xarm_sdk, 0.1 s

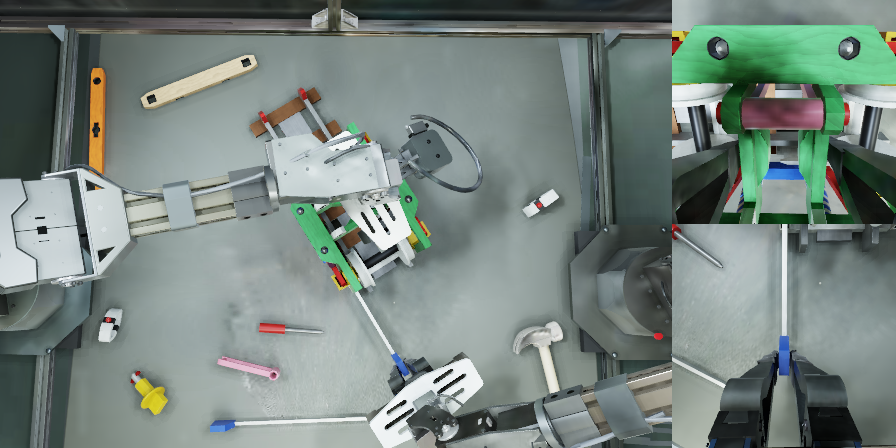R -114 -104 55, 21 13 -97, 52 -85 0, 9. L 115 -31 102, 1 0 -100, -85 -53 -1, 53. Camera -4 0 845, 13 -1 -99, 1 -100 1
right.set_servo_cartesian([-113.8, -103.8, 55.3, -179.8, -14.1, 31.6])
right.set_gripper_position(113)
left.set_servo_cartesian([114.7, -30.9, 102.0, -179.6, 0.0, -58.0])
left.set_gripper_position(673)

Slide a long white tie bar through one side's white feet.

right.set_servo_cartesian([-115.8, -108.6, 49.6, -180.2, -14.4, 32.3])
right.set_gripper_position(83)
left.set_servo_cartesian([112.8, -31.9, 102.0, -179.8, -0.1, -57.8])
left.set_gripper_position(583)
